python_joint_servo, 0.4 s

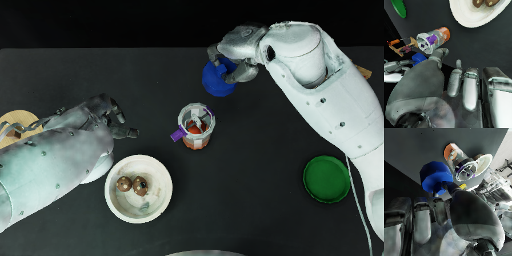R joints 78 -29 25 71 -116 39 13, 556 -60 215, -10 21 -97, -94 -35 1, 16, tips -48 -80 196, -47 -106 197, -26 -72 102, -8 -80 92, 10 -87 83. L joints 151 -15 -79 114 10 -17 -18, 436 155 207, -12 -37 -92, 71 62 -34, 36, tips -47 75 194, -45 119 194, -23 77 100, -6 82 91, 13 89 80. Camera 243 18 951, 24 -1 -97, -3 -100 0
right.servo_j([1.361, -0.511, 0.439, 1.239, -2.020, 0.686, 0.223])
right.gripper.move(0.016)
right.move_thumb(-0.048, -0.080, 0.196)
right.move_index(-0.047, -0.106, 0.197)
right.move_middle(-0.026, -0.072, 0.102)
right.move_ring(-0.008, -0.080, 0.092)
right.move_little(0.010, -0.087, 0.083)
left.servo_j([2.640, -0.256, -1.371, 1.996, 0.171, -0.293, -0.306])
left.gripper.move(0.036)
left.move_thumb(-0.047, 0.075, 0.194)
left.move_index(-0.045, 0.119, 0.194)
left.move_middle(-0.023, 0.077, 0.100)
left.move_ring(-0.006, 0.082, 0.091)
left.move_little(0.013, 0.089, 0.080)

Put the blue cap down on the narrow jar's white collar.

right.servo_j([1.414, -0.535, 0.483, 1.364, -1.962, 0.804, 0.188])
right.gripper.move(0.000)
left.gripper.move(0.039)
